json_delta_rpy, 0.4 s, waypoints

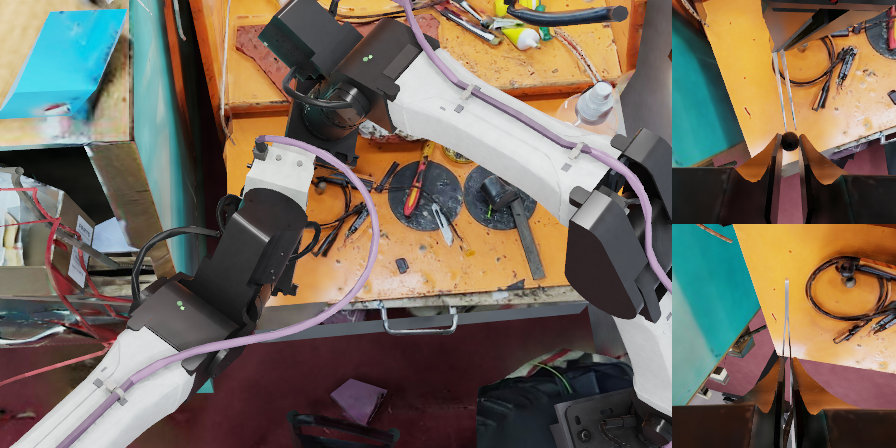R 347 35 111, 18 32 -93, -32 -88 -36, 5. L 267 69 119, 64 -33 -70, -47 -88 -1, 13. Camera 13 58 969, 29 -6 -96, -21 -98 0

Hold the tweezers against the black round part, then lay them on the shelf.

{"right": {"position": {"x": -2.6, "y": 3.9, "z": 0.8}, "rotation": {"roll": 0.1, "pitch": -0.1, "yaw": 0.8}, "grip": 0.00}, "left": {"position": {"x": -1.1, "y": 1.2, "z": -1.2}, "rotation": {"roll": 0.4, "pitch": 0.3, "yaw": 0.0}, "grip": 0.00}}
